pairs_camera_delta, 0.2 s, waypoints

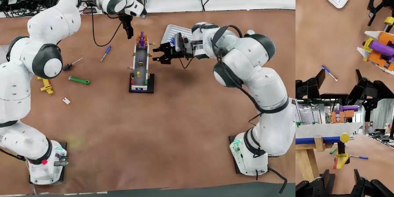R 38 -254 1315, -97 8 21, 2 -89 46, 60. L -113 -363 1247, -2 41 91, 37 85 -38, 71. Camera 1221, 0 -43 -90

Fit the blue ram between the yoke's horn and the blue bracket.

R: position x=+2 y=-1 z=-12 rotation rx=+1.2 ry=-0.6 rz=-0.5 grip=+1 | L: position x=-27 y=+2 z=+28 rotation rx=-0.8 ry=-3.4 rz=-8.8 grip=+1
